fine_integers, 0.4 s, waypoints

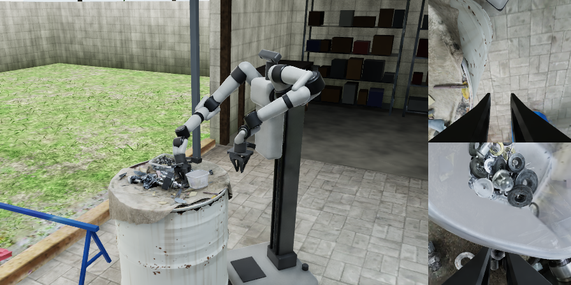R 475 90 16, -11 36 -93, 72 67 18, 14. L 277 294 131, 0 1 -100, -59 81 1, 21. Camera 896 1711 823, -31 -89 -34, -94 33 0
47509,9001,1576,-10967,-26491,-4311,1424,27701,29407,13093,-9764,29822,133,2104

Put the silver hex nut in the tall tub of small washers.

46936,9023,9372,-12594,-26913,-3098,0,27715,29423,13100,-9777,29835,138,2081
